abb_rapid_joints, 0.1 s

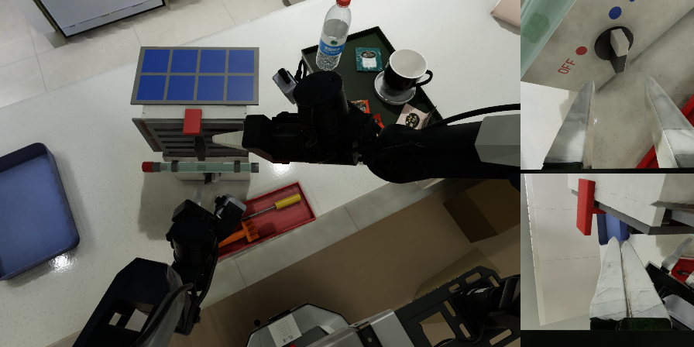R joints 34 115 -68 -22 13 65, 424 -1 254, 59 69 -42, -6 -49 -87, 0. L joints -38 138 -41 -73 12 41, 413 61 69, 81 -38 -45, -59 -51 -62, 36. Camera 174 48 717, 34 -16 -93, -42 -91 0
T_ROB_R: MoveAbsJ [34.0,114.6,-67.9,-21.9,13.3,65.2], vmax, fine, tool0;
T_ROB_R: g_MoveTo 0.0;
T_ROB_L: MoveAbsJ [-37.5,137.9,-40.5,-72.8,11.6,41.2], vmax, fine, tool0;
T_ROB_L: g_MoveTo 36.4;

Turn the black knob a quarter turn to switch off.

T_ROB_R: MoveAbsJ [33.9,115.1,-68.0,-22.7,13.8,65.6], vmax, fine, tool0;
T_ROB_L: MoveAbsJ [-37.8,138.6,-40.9,-73.4,12.2,41.4], vmax, fine, tool0;
T_ROB_L: g_MoveTo 35.5;
